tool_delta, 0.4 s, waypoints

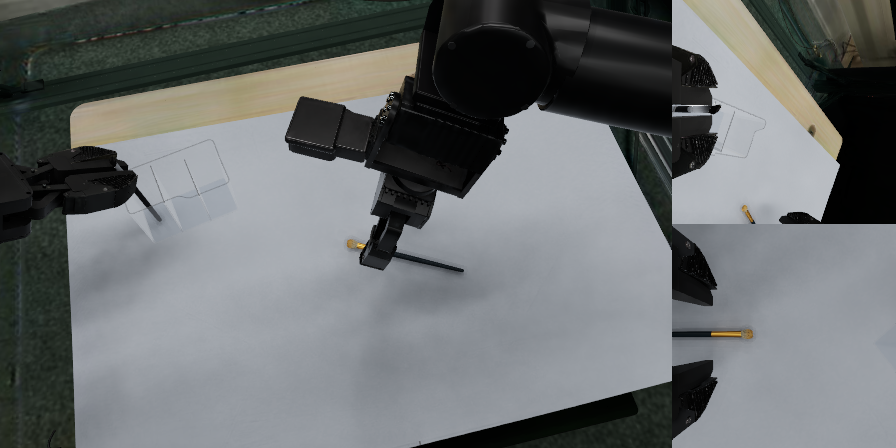R 50 643 278, -17 98 5, 25 -1 97, 51. L -257 589 328, 66 55 52, 67 -12 -73, 9. Camera 718, 0 91 41, 100 0 0

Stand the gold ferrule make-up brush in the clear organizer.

R499501510500500500492 L506502463500500500525
